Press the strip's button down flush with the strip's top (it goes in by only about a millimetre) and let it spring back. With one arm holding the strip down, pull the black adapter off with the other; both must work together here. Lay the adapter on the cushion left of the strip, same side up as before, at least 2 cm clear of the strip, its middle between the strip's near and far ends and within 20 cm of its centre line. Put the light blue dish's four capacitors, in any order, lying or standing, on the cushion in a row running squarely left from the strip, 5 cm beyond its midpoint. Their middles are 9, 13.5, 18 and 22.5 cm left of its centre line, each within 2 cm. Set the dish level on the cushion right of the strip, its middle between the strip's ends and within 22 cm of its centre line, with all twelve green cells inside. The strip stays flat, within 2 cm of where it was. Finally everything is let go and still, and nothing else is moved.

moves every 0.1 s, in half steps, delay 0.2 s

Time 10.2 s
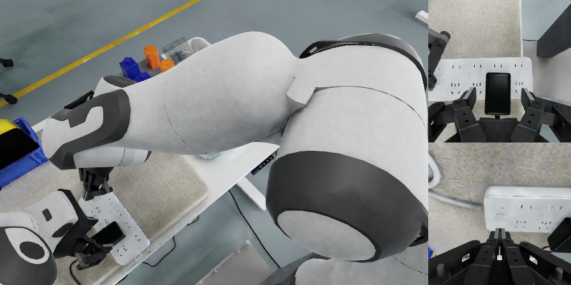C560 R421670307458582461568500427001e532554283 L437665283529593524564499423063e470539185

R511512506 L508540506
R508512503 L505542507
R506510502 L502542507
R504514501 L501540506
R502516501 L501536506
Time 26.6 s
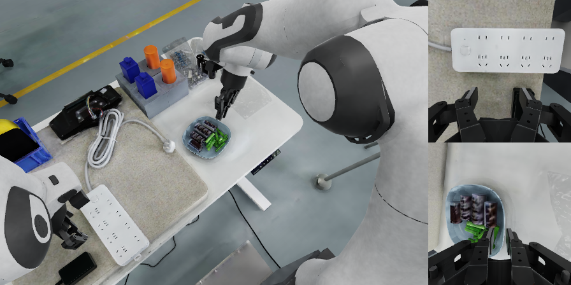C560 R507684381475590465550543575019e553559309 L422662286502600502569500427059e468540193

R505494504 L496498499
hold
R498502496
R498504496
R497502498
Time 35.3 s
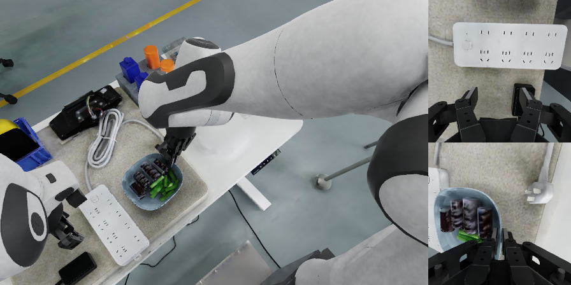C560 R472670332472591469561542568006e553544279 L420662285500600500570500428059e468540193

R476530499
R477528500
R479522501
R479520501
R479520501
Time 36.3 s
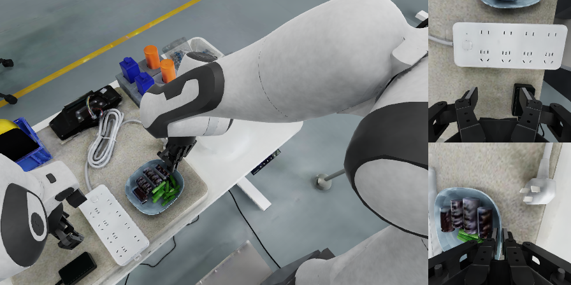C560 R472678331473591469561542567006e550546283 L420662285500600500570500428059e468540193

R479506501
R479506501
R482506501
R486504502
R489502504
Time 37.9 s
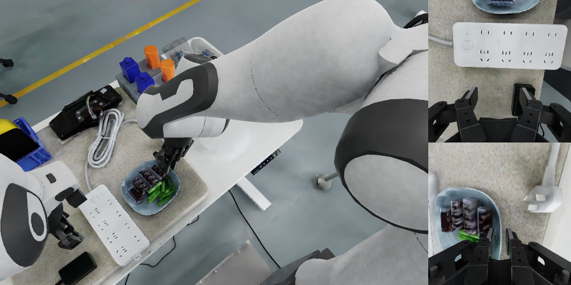C560 R469679331471590469561543567018e549547284 L420662285500600500570500428059e468540193

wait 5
R509482505
R514464511
R527440521
R538416530
R539422525
R553424529502498497540
R566432529502498497540
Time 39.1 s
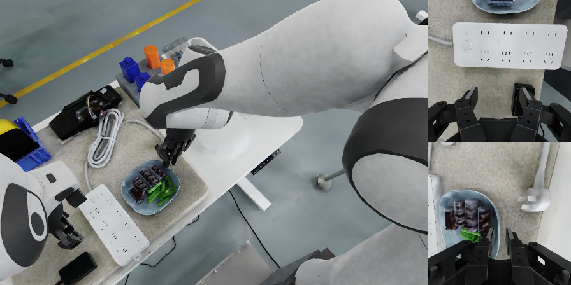C560 R471674334469590468561544565018e551546283 L420662285500600500570500428059e468540193

R564444525502496494540
R575450531502496494540 L510504510
R581452533502496494539 L520508520
R583452534501498496527 L528512529
R587450538502498497514 L544518544
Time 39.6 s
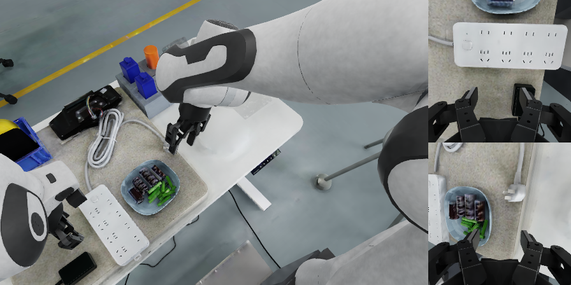C560 R480664341469590468561544565065e557543279 L421661285500600500569500428059e468540194

R589448539 L554524558
R586450537502496494500 L559526564
R581452533502496494500 L562528574497498500500
R578454530502498494500 L562530579
R573458529502498494500 L563530582
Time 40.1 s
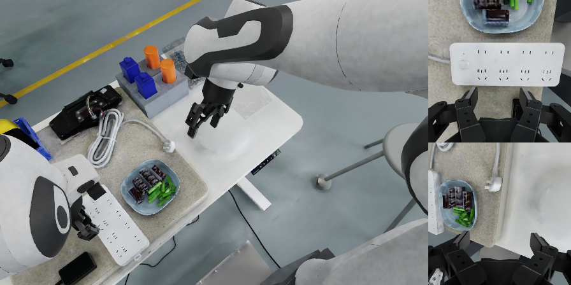C560 R494657349468589468561545565085e562542277 L429664291500600501568501427059e467541197

R566462523502498494500 L558530578
R553468516502496494500 L549530571
R544472509502496494500 L539526561
R536476506501496493500 L528522552
R530480501501498493500 L518518542
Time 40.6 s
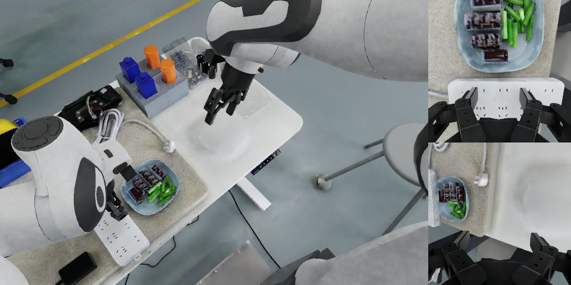C560 R504652355468589469561545565085e565542276 L441669303502600501568500426059e466543206

R524482498501498493500 L513514535
R521484496502498494500 L511512531
R519486495502496494500 L511510529
R519486495502496494500 L511510529
R519486495501498493500 L511510529
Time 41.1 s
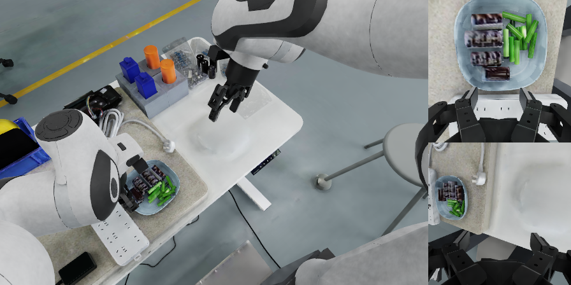C560 R506651357468589469561545565085e565541276 L445672307502600501568499427059e465544211

R515486494 L511512529
R511490496 L507510526
R504494498 L504508524
L500506520
R498504499 L499502517
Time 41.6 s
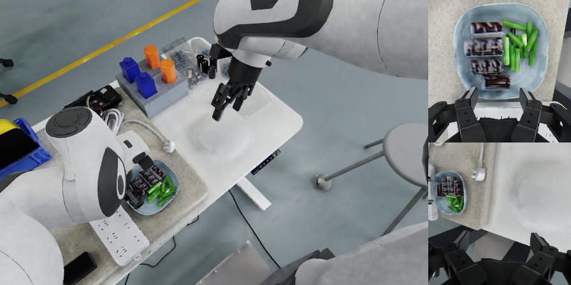C560 R509649356471590469560543567085e566541275 L447673310502600501568499427059e464545213

R498506499 L498502516
R498506499 L499502514
R498506499 L500502513
R498506499 L501502508
R498506499 L499502504
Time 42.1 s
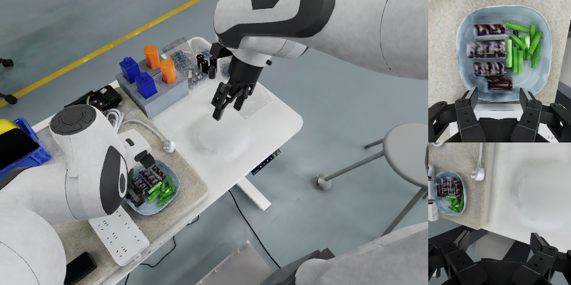C560 R509649356471590469562543566085e566541274 L447674311501600501568500427059e464546214

R498506499
R498506499 L498498496
R497504500 L498498493
R497502500 L498496493
R496502502 L498496496
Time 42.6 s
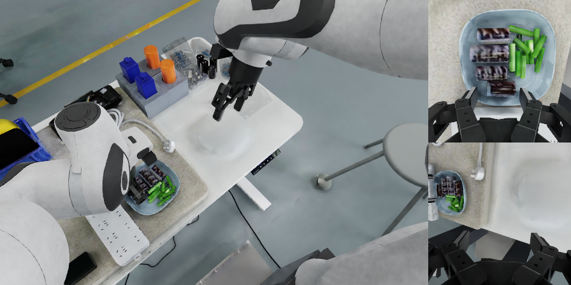C560 R509649356471590468562543566085e566541274 L447674313500600500569500427059e464546216

R496502502 L498496496
R498502503 L497496498
R498502503 L498496496
R499502504 L498496496
R499502504 L498496496
R499502504 L500504497
R499502504 L501510496
R499502504 L502514497
R499500504 L504516495
L504522495
L502528497
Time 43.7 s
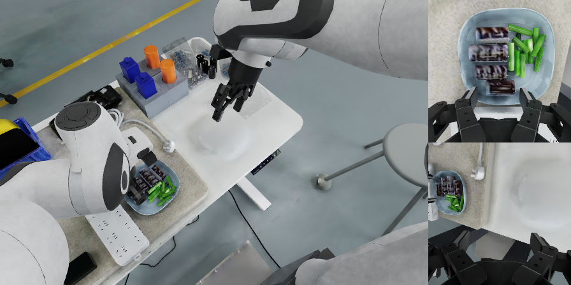C560 R509649356471590468562543566085e566541274 L447674312500600500569500427059e464546216

L504530498
L503526500
L503522502
L502518504
L502516504
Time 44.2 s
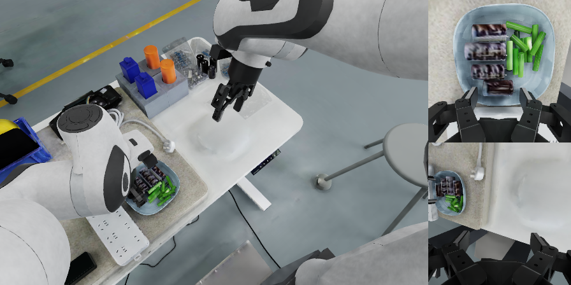C560 R509649356471591469562543566085e566541274 L447676311500600498569499427059e463547216

L502516504
L502514504
L502512501
L502506501
hold
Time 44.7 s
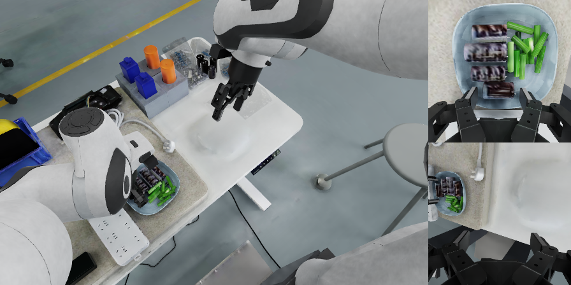C560 R509649356471591469562542566085e566541274 L448678312500600500569500427059e463547217

hold
L500496500
L500496500
L500496500
L500496500
L500496500
L500496500
L500496500
L500496500500502500460
L500496500500502500460
L500496500500502500460
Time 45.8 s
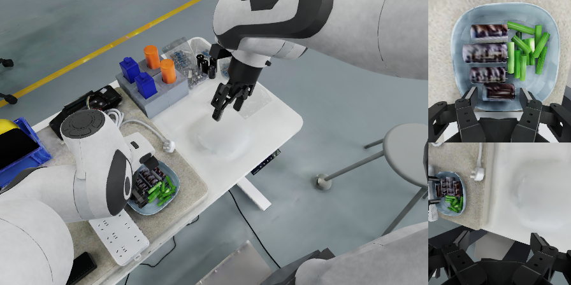C560 R509649356471591469562542566085e566541274 L448679312500600500569500427058e463547218

L500496500500502500460
L500496500500502500460
L500496500500502500460
hold
hold
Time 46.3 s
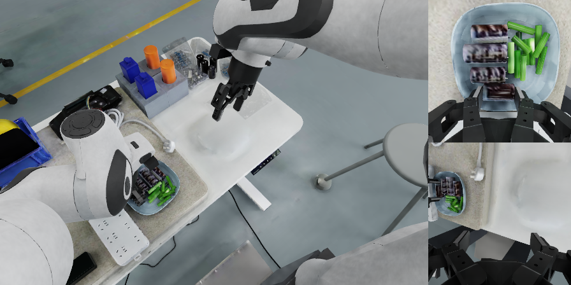C560 R509649356471591469562542566085e566541274 L448679312500600500569500427043e463547217

hold
hold
L501486498
L500474497
L495452493
L492436491
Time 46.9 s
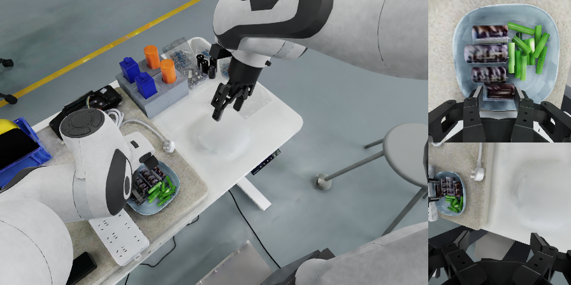C560 R509649356471591469562542566085e566541274 L448678312500600500568500427043e463547217

L478436480
L465444470
L446466452
L432486441499496494490
L446502445499494494490
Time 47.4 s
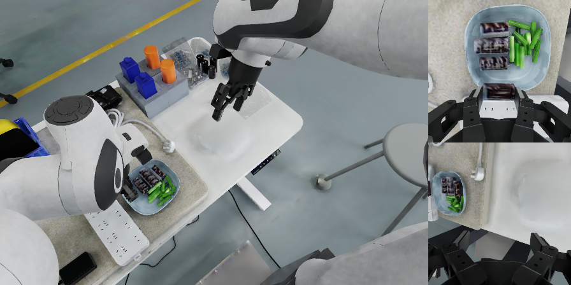C560 R509649356471590469562543566085e566541274 L444667311498600500567502426043e465544211

L444508441499494494490
L446508440501496493490
L440504438502496494490
L453502450502496494490
L448502449504496495490
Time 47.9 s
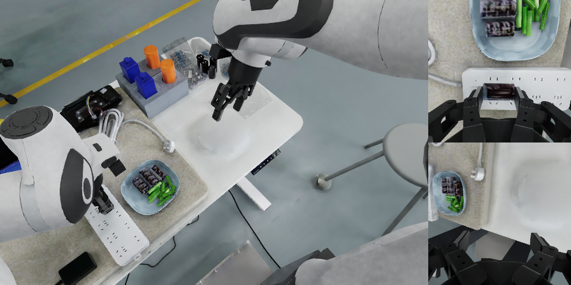C560 R509649356471590469562543566085e566541274 L431666302498600499568501427043e464543206

L447502448504496495490
L445504447504496495490
L442510444504496495490
L441514446505496494490
L461514462507498495490
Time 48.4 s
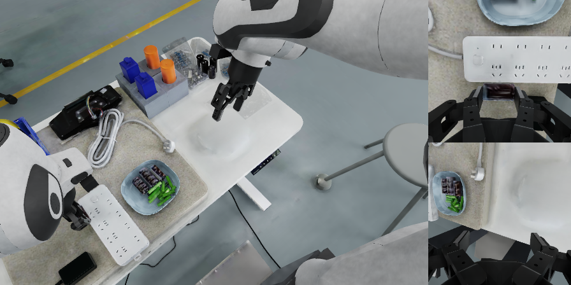C560 R509649356471590469562543566085e566541274 L420666293498600498568500427043e463542203

L474530472505498497490
L488540480505498497490
L494548485505498497490
L495544491504498495490
L492546494504496495490
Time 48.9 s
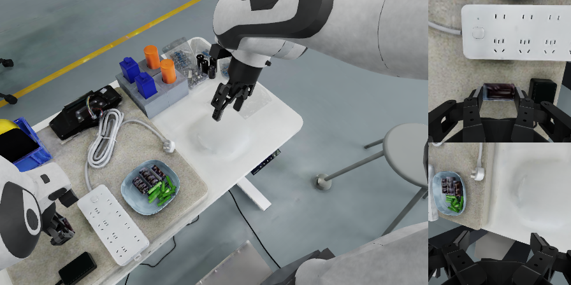C560 R509649356471590469562543566085e566541274 L412669287498600499568500427043e462542201

L491544498504496495490
L492544501504496495490
L494544501504496495490
L494540501
L494538501
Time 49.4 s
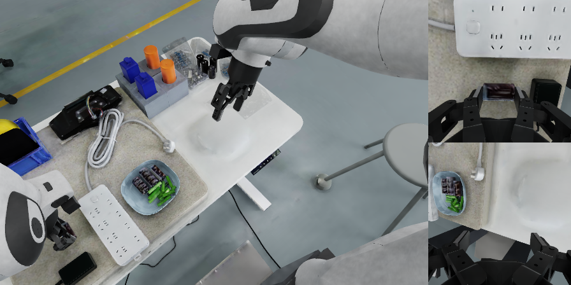C560 R509649356471590469562543566085e566541274 L411673285498600499568501427043e461542203

L494538501
L496538502
L497532500
L497528500
L497524500
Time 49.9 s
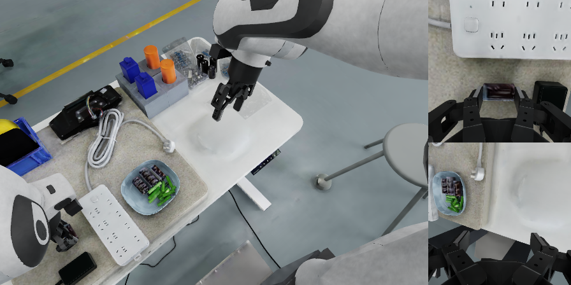C560 R509649356471590469562543566085e566541274 L411677285498600499568501427043e460543205

L497520500
L497520500
L497520500
L497518500
L497514500
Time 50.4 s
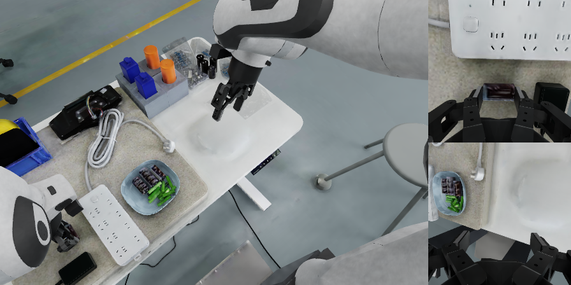C560 R509649356471590469562543566085e566541274 L411678285499600500569501427043e459543206

L500508503
L502500504
L505498504
L503496502
L500496503
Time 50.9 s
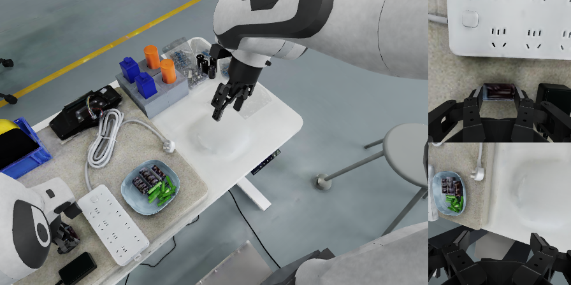C560 R509649356471590469562543566085e566541274 L410680285500600501570500428043e458544207

L499496502
hold
hold
hold
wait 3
L501498498497500500514
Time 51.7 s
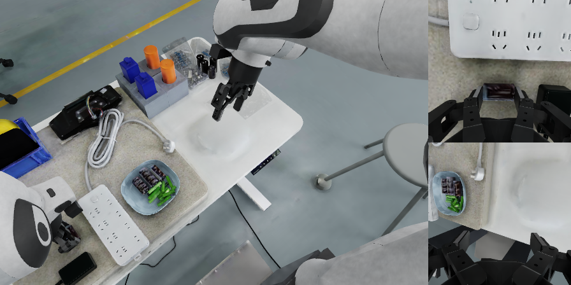C560 R509649356471590469562543566085e566541274 L411680286500600501569500428043e458544207

L501500498497500500514
L501500498497500500514
L501500498497500500509
hold
hold
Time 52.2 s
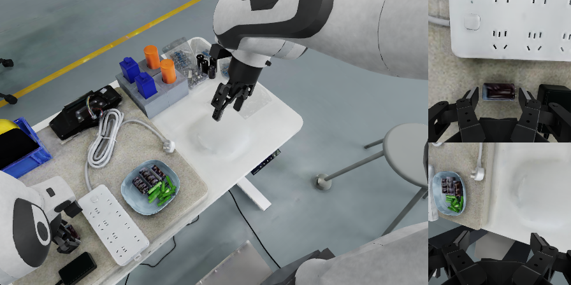C560 R509649356471590469562543566085e566541274 L411680286500600501570500428057e458544207

hold
hold
hold
hold
hold
L503478502
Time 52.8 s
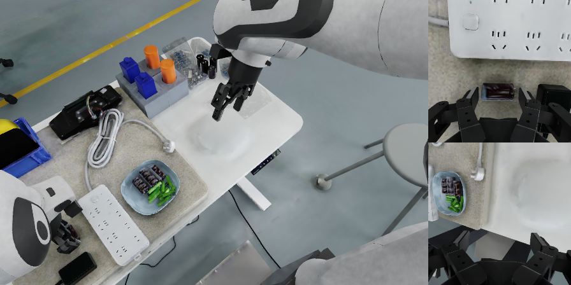C560 R509649356471590469562543566085e566541274 L411680286501600500569500428057e458544207

L506458505
L522440517
L535426527
L558438540
L570456550
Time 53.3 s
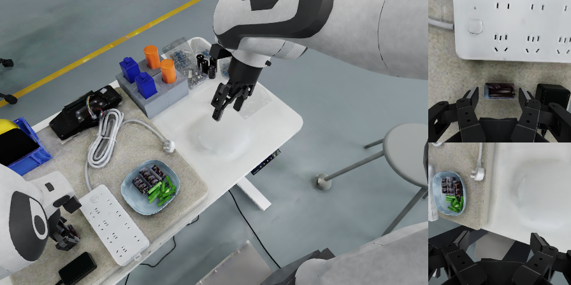C560 R509649356471590469562543566085e566541274 L411677287501600499570499428057e458544207

L559476538
L560490540502498501500
L559496541
L565498551
L549500541
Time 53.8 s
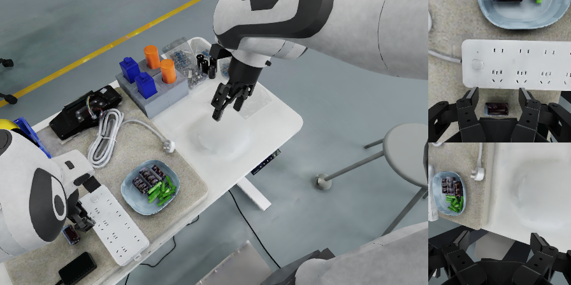C560 R509649356471590469562543566085e566541274 L423670296500600500570500428057e462543205

L551504548
L553508552
L562508561
L549508551
L549512551498498499500
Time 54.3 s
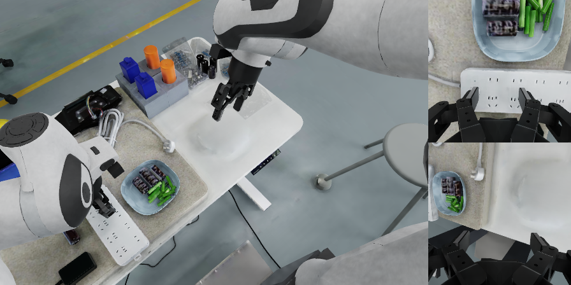C560 R509649356471590469562543566085e566541274 L433668304499600501570501429057e464543207

L544516547
L541518545
L539518541
L530516533
L523516528
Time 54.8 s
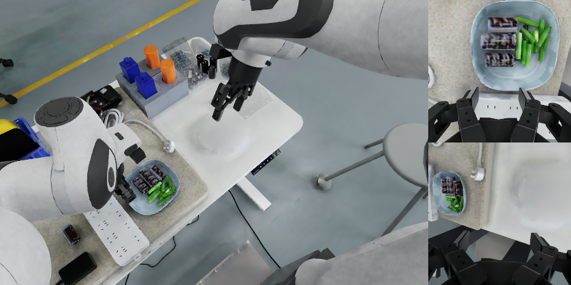C560 R509649356471590469562543566085e566541274 L443670312499600500571501430057e464545213

L517514524
L515514520
L515512520
L516512518
L516512518
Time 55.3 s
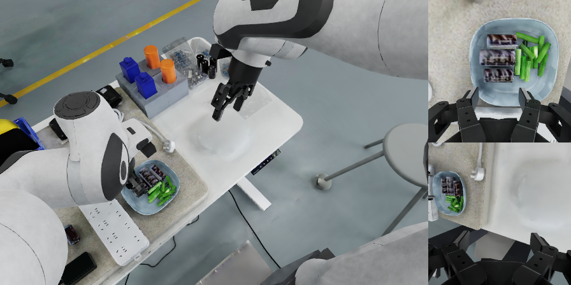C560 R509649356471590469562543566085e566541274 L447672316500600500571500430057e463547217

L515512517
L509510515
L506508512
L503506510
L502506507
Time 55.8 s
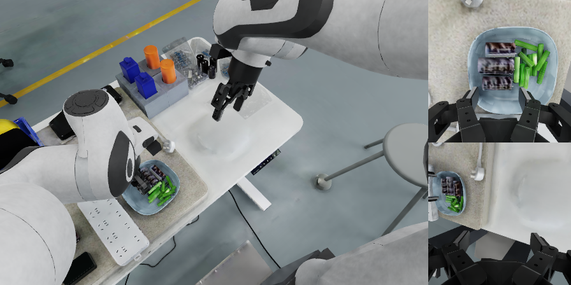C560 R509649356471590469562543566085e566541274 L450673318500600500571500430057e463548218

L502504507
L502504507
L502504507
L501504506
L500504503
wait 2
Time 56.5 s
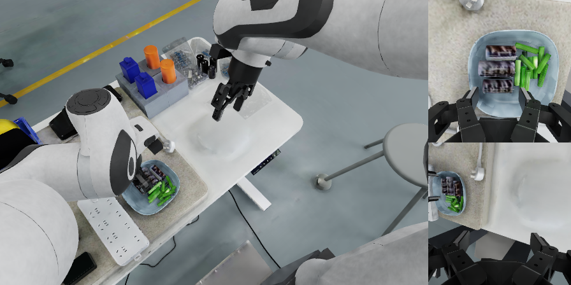C560 R509649356471590469562543566085e566541274 L450673319500600500571500430057e463548219

hold
hold
hold
hold
hold
hold
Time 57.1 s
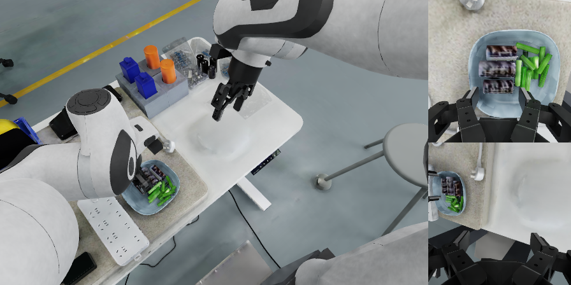C560 R509649356471590469562543566085e566541274 L450674319500600500571500430057e463548220

hold
L498506499
L498512499500498500500
L500518500
L501520498500496500500
L501522498
L501524498
L500522497
L501518496
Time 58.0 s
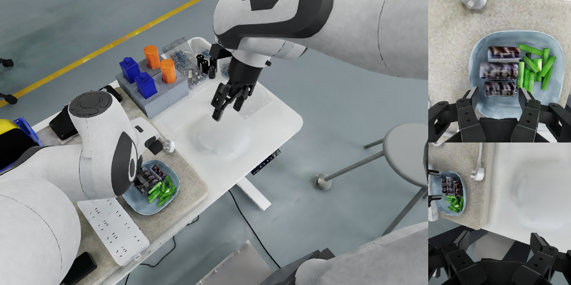C560 R509649356471590469562543566085e566541274 L450676320500600500572500431057e463549221

L501512496
L501506496
L501502496
L501502496
L501502496
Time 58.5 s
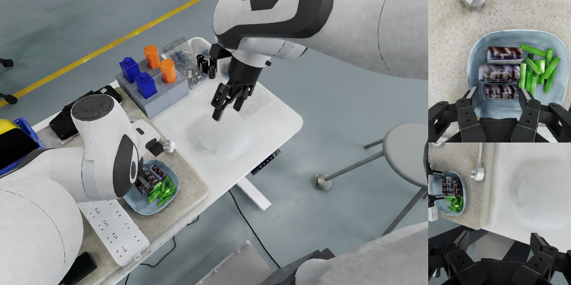C560 R509649356471590469562543566085e566541274 L450678320500600500572500431057e462550222

L501502496
L501502496
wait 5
L500498500500500500460
L500498500500500500460
L500498500500500500460
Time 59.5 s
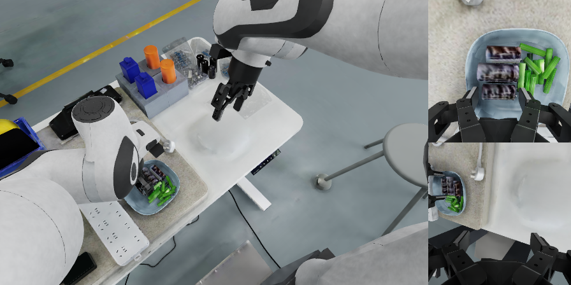C560 R509649356471590469562543566085e566541274 L450679319500600500572500431056e462550222

L500498500500500500460
L500498500500500500460
L500498500500500500460
hold
hold
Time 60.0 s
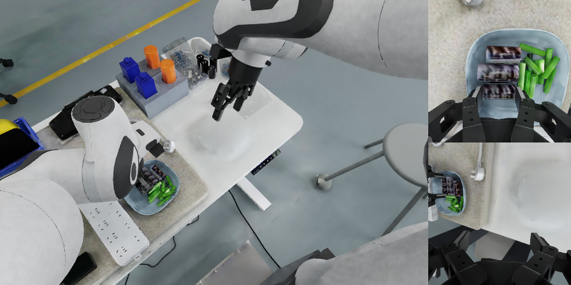C560 R509649356471590469562543566085e566541274 L450679319500600500572500431045e462549222

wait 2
L500486500
L498472499
L497452495
L493434492
L483428479
L473430469498502499490
L455450454
L441472439498504496490
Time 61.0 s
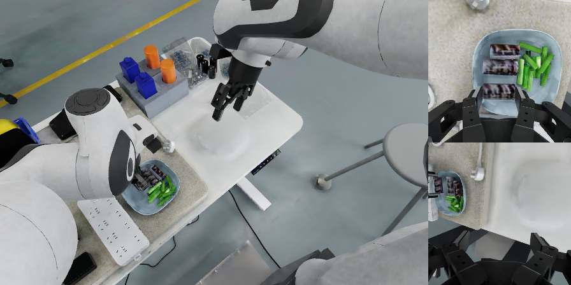C560 R509649356471590469562543566085e566541274 L449671319498600501573502431045e464547218

L432488424498506493490
L430498417498506493490
L435498421499506492490
L437496425501504493490
L439494429502504494490
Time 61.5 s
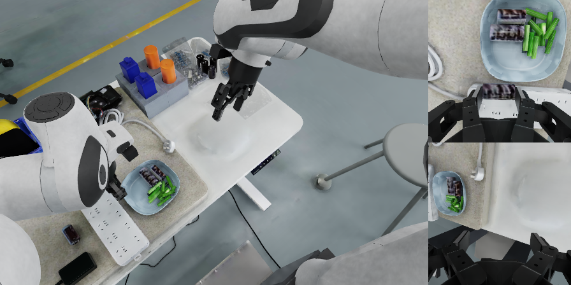C560 R509649356471590469562543566085e566541274 L436667310497600499572502431045e464544211

L439494429502504494490
L459494448503504492490
L457494448505504494490
L453494446505506494490
L444496438505506494490
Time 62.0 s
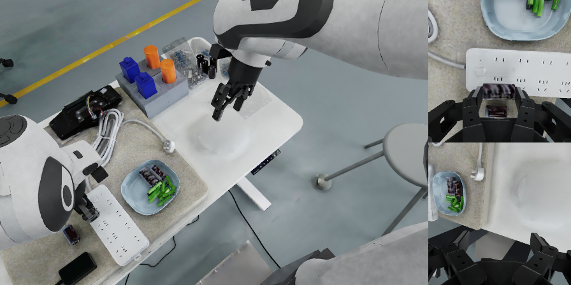C560 R509649356471590469562543566085e566541274 L424667298498600498572500430045e463543205

L457496451505504494490
L454494449504504495490
L452494447504504495490
L460494454504506495490
L455502450504506495490
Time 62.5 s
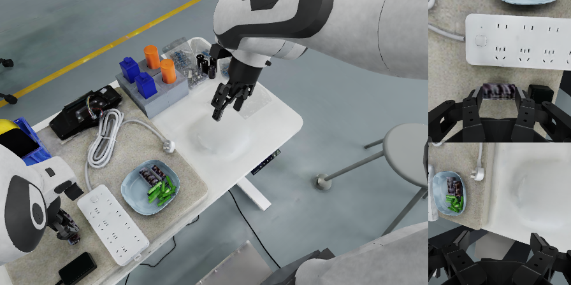C560 R509649356471590469562543566085e566541274 L414667289498600498571500430045e463542201

L455510450505506497490
L465528460505504497490
L476538469504504495490
L488544480504504495490
L493538492504504495490
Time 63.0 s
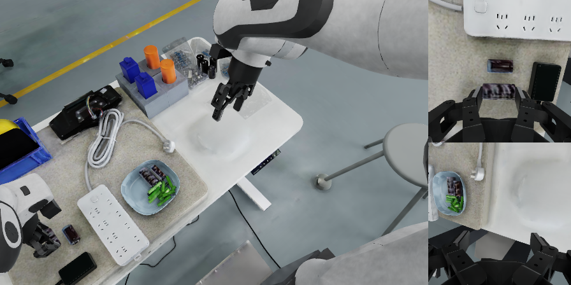C560 R509649356471590469562543566085e566541274 L405669280498600499571500429045e462541199

L496538499504504495490
L493536502502504494490
L493534502502504494490
L492534501502504494490
L492528501504502495490
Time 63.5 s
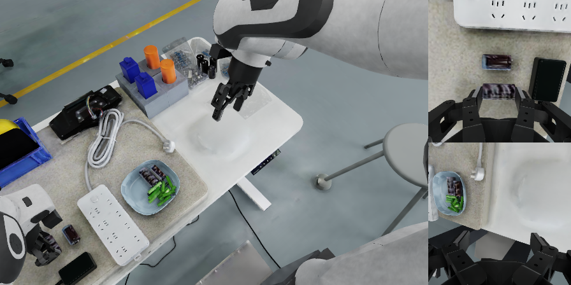C560 R509649356471590469562543566085e566541274 L404674278498600499570501429045e460542200

L493528502504502495490
L493528502504502495490
L495528503502502494490
L495524503502502494490
L495520503502502494490
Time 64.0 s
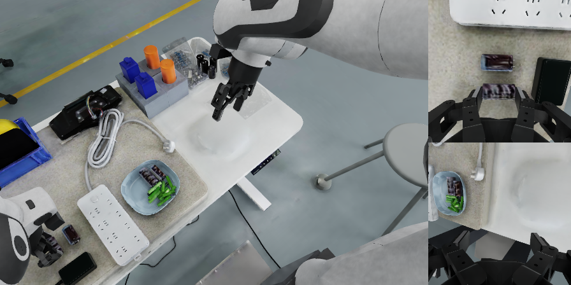C560 R509649356471590469562543566085e566541274 L404677278498600499570501429045e459543202

L495514503502502494490
L495512503504502495490
L493510505504502495490
L495510503
L495508503
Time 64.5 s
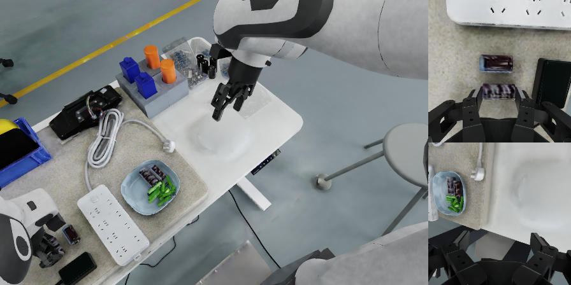C560 R509649356471590469562543566085e566541274 L404678278499600499570500429045e458543203

L499506504
L501502506
L501500506
L501500506
hold
